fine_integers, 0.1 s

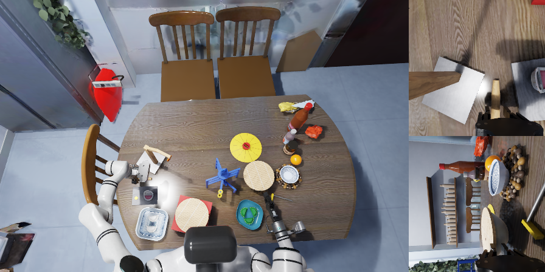R 285 -311 66, 97 20 -11, -11 -3 -99, 18. L 429 344 43, 15 -3 -99, -97 17 -15, 34. Camera 71 -10 1302, 42 -1 -91, -5 -100 -2
28472,-31132,6621,-13895,11252,-10122,1787,42875,34422,4309,-19484,23300,-1782,3411

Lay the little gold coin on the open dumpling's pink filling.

28475,-31135,6618,-13884,11263,-10143,1770,42907,34544,4998,-19521,23263,-1779,3435
